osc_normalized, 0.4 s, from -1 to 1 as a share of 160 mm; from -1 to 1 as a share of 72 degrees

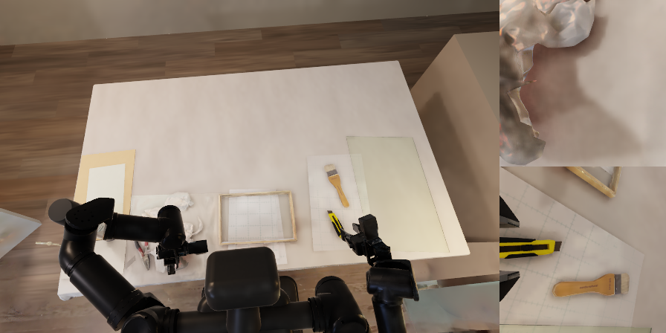R 243 -402 94, 62 17 -76, 26 -97 0, 45. L 208 298 1, -3 31 -95, -99 -10 -1, 92. Camera 63 -27 1184, 40 -2 -92, -8 -100 -1

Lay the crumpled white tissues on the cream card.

[0.000, 0.000, 0.000, 0.000, 0.000, 0.000, 0.14, 0.009, 0.001, 0.274, -0.001, 0.001, 0.002, -0.31]
